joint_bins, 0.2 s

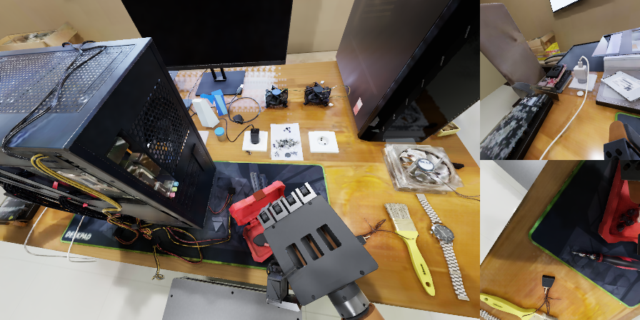R joints 120 -70 3 98 -64 -73 -97, 370 -165 47, 19 -6 -98, -98 2 -19, 18, tips -97 -81 142, -88 -102 141, -58 -111 139, -37 -90 42, -19 -109 35. L joints -62 -59 -140 114 -111 -59 -65, 510 471 113, 53 48 -70, 82 -51 27, 97, tips -95 63 158, -137 165 150, -113 186 147, -37 90 43, -19 109 34. Camera 283 -124 499, 51 17 -84, 12 -98 -12

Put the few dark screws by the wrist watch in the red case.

125 127 129 124 125 130 131 29 128 128 128 128 128 128 128 128 128 128 128 128 128 128 128 128 128 128 128 128 128 128 162 128 128 128 128 128 128 128 128 128 128 128 128 128 128 128
